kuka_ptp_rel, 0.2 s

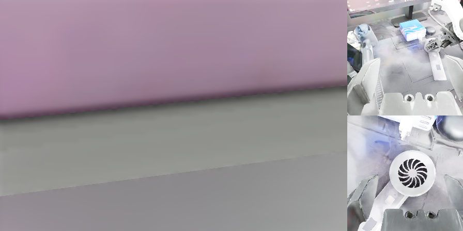R joints -59 11 50 36 85 35 -61, 315 107 45, 55 16 -82, 27 -96 0, 84. L joints 18 23 72 -37 -17 49 -84, 174 274 184, 89 -38 -25, -38 -92 3, 84. Camera 636 -47 394, -82 19 -54, 23 97 0

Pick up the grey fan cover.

R: PTP_REL {A1 -1.23, A2 1.84, A3 1.06, A4 6.52, A5 -1.87, A6 -1.94, A7 5.08}
R: GRIP(80.6)
